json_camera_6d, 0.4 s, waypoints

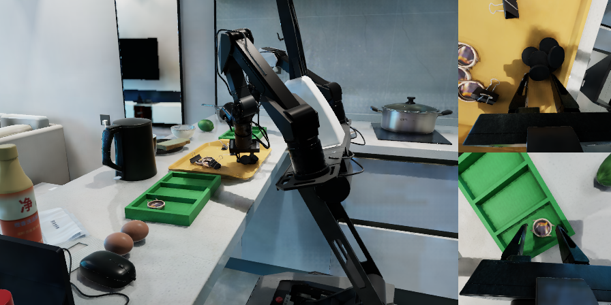R 78 -158 1709, -41 90 -13, -60 -16 79, 53. L 57 22 1205, 7 64 77, 100 -1 -8, 37. Camera 389, 0 -96 -28
{"right": {"position": [0.078, -0.158, 1.709], "rotation": [-0.688, -0.401, -0.605, -0.597, -0.161, 0.786], "gripper": 0.053}, "left": {"position": [0.057, 0.022, 1.205], "rotation": [0.042, -0.772, 0.634, 0.997, -0.013, -0.082], "gripper": 0.037}}

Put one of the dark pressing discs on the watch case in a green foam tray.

{"right": {"position": [0.078, -0.158, 1.709], "rotation": [-0.688, -0.401, -0.605, -0.597, -0.161, 0.786], "gripper": 0.052}, "left": {"position": [0.057, -0.004, 1.197], "rotation": [0.042, -0.773, 0.633, 0.997, -0.011, -0.079], "gripper": 0.028}}
